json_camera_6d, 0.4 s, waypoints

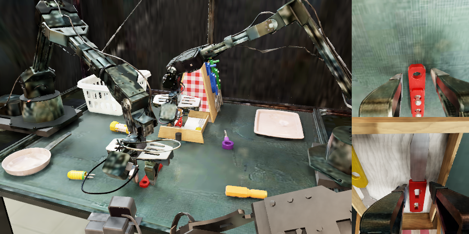R 9 18 990, 6 80 60, -97 -10 23, 28. L -75 150 704, 3 89 46, -94 -13 31, 35. Camera 432, 0 -92 -40
{"right": {"position": [0.009, 0.018, 0.990], "rotation": [-0.246, 0.595, -0.765, -0.967, -0.100, 0.233], "gripper": 0.028}, "left": {"position": [-0.075, 0.150, 0.704], "rotation": [-0.334, 0.437, -0.835, -0.942, -0.131, 0.308], "gripper": 0.035}}

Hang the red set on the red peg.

{"right": {"position": [0.009, 0.013, 0.988], "rotation": [-0.251, 0.593, -0.765, -0.966, -0.100, 0.239], "gripper": 0.000}, "left": {"position": [-0.075, 0.149, 0.704], "rotation": [-0.331, 0.440, -0.835, -0.943, -0.129, 0.307], "gripper": 0.000}}
